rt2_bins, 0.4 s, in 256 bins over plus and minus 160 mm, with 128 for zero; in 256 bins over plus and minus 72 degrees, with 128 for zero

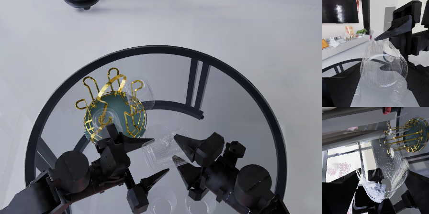R 154 -62 275, 63 77 -14, -22 1 -97, 71. L 138 -16 274, 45 -88 -15, -89 -46 1, 66. Camera -107 -36 952, 47 2 -88, 4 -100 0

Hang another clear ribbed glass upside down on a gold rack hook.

0 127 128 129 128 128 128 0 129 127 125 129 129 129 95
